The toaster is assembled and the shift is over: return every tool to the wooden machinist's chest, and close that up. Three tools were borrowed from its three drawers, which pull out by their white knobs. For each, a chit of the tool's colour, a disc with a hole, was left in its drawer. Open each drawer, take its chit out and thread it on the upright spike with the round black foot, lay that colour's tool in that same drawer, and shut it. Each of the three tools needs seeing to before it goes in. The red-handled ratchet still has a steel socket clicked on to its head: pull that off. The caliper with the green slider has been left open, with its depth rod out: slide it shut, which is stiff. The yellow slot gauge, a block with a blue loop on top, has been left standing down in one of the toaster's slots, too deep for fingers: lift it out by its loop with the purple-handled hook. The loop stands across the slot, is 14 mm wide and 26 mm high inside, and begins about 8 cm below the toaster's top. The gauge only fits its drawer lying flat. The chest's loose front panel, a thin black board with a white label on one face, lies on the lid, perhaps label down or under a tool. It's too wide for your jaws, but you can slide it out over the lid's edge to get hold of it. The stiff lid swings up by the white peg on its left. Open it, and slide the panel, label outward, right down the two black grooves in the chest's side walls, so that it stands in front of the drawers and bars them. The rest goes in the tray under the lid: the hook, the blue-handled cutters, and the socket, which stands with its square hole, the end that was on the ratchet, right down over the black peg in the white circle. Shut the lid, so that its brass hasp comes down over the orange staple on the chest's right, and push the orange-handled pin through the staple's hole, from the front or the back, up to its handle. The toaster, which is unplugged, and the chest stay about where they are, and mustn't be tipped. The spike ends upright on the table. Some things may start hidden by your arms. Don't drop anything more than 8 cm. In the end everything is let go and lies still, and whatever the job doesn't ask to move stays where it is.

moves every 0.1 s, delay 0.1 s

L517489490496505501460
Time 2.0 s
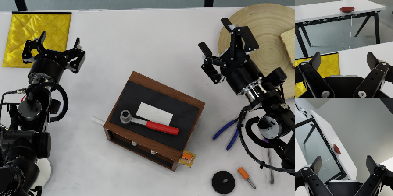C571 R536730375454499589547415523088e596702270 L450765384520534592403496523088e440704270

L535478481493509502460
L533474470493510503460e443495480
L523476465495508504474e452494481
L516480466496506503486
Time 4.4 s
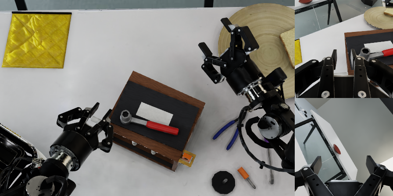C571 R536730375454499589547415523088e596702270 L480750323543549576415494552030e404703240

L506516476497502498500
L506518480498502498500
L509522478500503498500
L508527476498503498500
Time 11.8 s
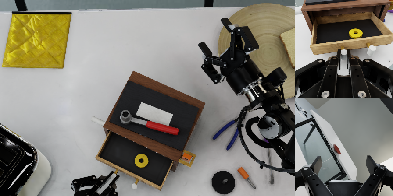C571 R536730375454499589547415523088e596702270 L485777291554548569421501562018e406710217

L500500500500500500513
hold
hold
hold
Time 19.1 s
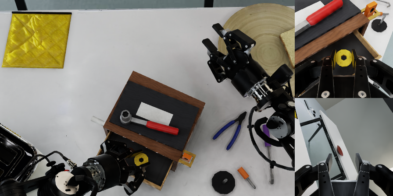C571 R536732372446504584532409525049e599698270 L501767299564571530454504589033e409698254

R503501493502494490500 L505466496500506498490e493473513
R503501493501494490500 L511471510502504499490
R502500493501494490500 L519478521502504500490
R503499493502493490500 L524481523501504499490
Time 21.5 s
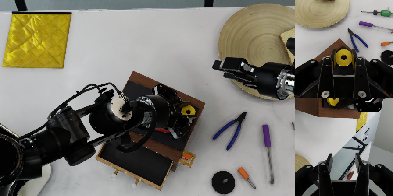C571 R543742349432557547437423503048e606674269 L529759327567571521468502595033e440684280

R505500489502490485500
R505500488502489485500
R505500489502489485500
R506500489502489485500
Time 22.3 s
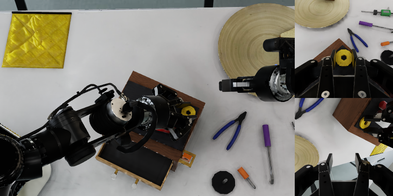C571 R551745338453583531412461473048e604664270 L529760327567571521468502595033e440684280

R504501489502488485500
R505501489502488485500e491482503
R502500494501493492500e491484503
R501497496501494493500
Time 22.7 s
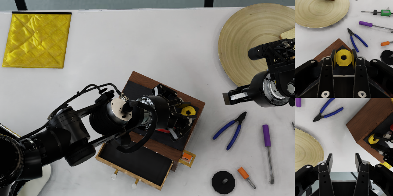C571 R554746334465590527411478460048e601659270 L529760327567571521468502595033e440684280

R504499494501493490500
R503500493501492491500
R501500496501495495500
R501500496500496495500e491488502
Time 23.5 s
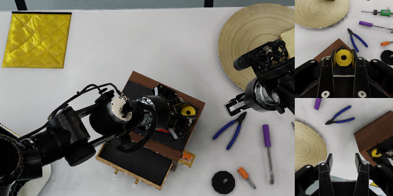C571 R558747330480595525416497445048e596652272 L529760327567571521468502595033e440684280

Re493492501 Le501495502
Re495493500
R499498501
hold
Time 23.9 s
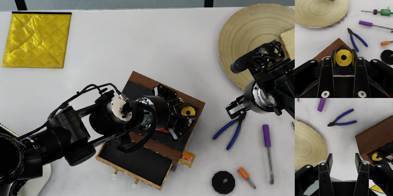C571 R559747329482595524417498444048e595651272 L529760327567571521468502595033e440683281

hold
hold
L500499500500500500514
L500500500500500500513
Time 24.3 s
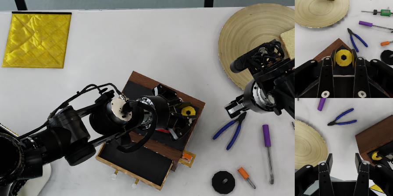C571 R558746330482595524417498444048e595651272 L529760327567571521468502595033e440683281

L500500500500500500511
hold
hold
hold
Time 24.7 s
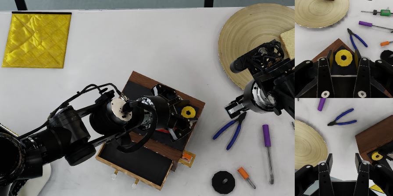C571 R558746330482595524417498444048e595651272 L529760327567571521468502595045e440682281

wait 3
L491483497
L483466494
L486474500
L493491503
hold
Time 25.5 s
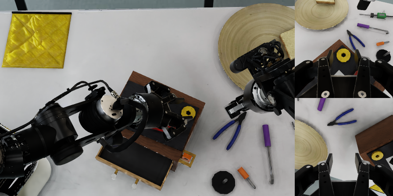C571 R558746330482595524417498444048e595650272 L525751325567571521468502595045e434678280

hold
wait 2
R487503500 L485496502503500502500
R474505500 L471493503506501504500
R467506500 L463492506508500505500
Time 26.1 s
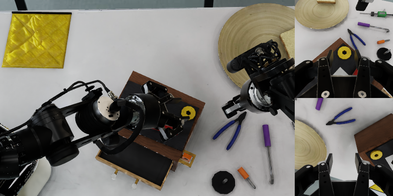C571 R553747329482595524417498445048e592650274 L520750325565572523469498595045e430676279

R468506500 L463490506508500505500
R468507499e475496512 L463490505508500505500
R468507499e474496511 L463490506508499504500
R469505499 L463492504508499504500
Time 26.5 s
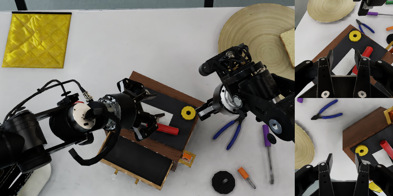C571 R541750329481595524417497445048e584650278 L507747327561573530470486594045e421671276

R468505499 L462492504508499505500
R468505499 L463492503508499505500
R481503500 L462495503509499505500
R494502500 L461498502508498506500
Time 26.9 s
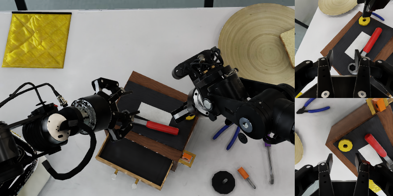C571 R529752328481595524417498444048e575651281 L490744328555573541472471591045e411666269

L462500501507498506500
L463503500508498506500
L462505499508498506500
L463506498507498506500
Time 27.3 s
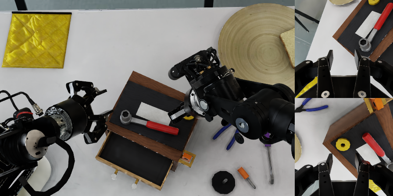C571 R529752328482595524417498444048e574651281 L477744329548573549473459587045e405664263

L462506499507498506500
L463507498508498506500
L465507497507498506500
Re497495499 L478505496503498503500
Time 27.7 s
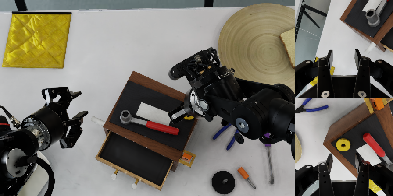C571 R529752328482595524417498444048e574651282 L462746329540570559476446581045e400663256

Re497495499 L482503498503498503500
L482503498504499503500
L483505497503499503500
L485504497502499503500
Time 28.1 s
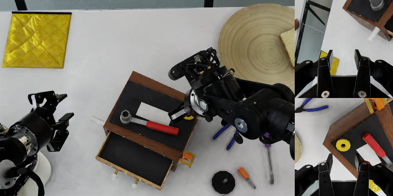C571 R529752328482595524417498444048e574650281 L454747328535568564477440577045e397663252

L489503497
L491502498501500501500
L492503499502500502500
L491503499
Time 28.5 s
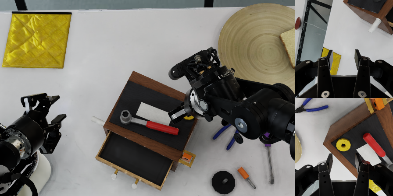C571 R529752328482595524417498444048e574650281 L450747328533567566479437575045e396662250

L492503498501499501500
L492503499
L495503498500500501500
L497502499
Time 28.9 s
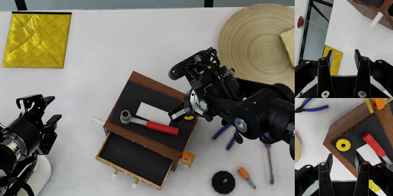C571 R529752328482595524417498444048e573650281 L448748328532567567479436574045e396662249

L498502499
L499502499
L499502499
L499502499
L499502499
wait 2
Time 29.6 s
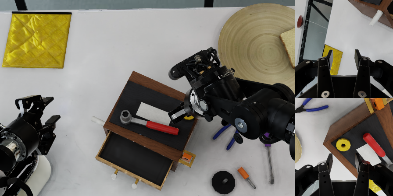C571 R529752328482595524417498444048e573651282 L447748327532567567479436574045e396662249

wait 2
R500507501
R500513501
R501516499
R500514499
R500511500
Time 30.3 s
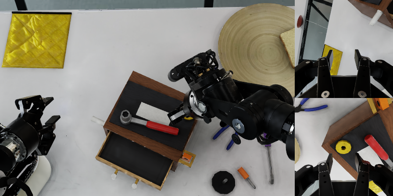C571 R528757329482595525417498444048e573653283 L447748327532567567479436574045e396662249

R500508500
R501507500
R501508500
R501509500
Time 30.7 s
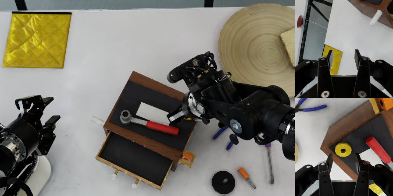C571 R528759329481595525417498444048e572655283 L447748327532567567479436574045e396662249

R500509499
R500506499
R501503499
hold
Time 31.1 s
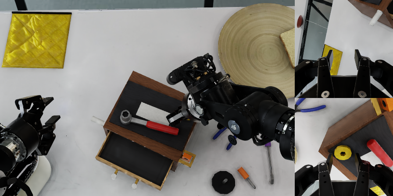C571 R528761329481595524417498444048e572656284 L447748327532567567479436574045e396662249

hold
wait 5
R500500500500500501460
R500500500500500501460
R500500500500500500464
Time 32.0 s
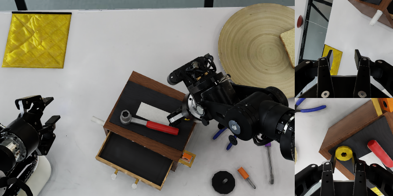C571 R528761329481595524417498444034e572656284 L447748327532567567479436574045e396662249

R500500500500500500467
R500500500500500500467
R500500500500500500467
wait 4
R500487500501498500490
R500474500501495500490
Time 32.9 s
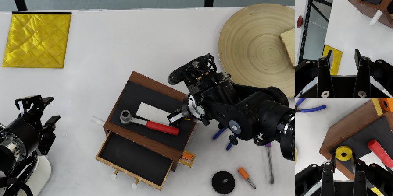C571 R529760328481595524418498443034e573655283 L447748327532567567479436574045e396662249

R501478499503489501490
R505490496503484501490
R511499487501482500490
R515501484501482499490
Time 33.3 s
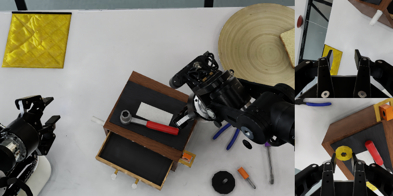C571 R530755327477595523430500429034e577652281 L447748327532567567479436574045e396662249

R516504481501482499490
R516505480500482499490
R515509479499482499490
R514512480500482500490
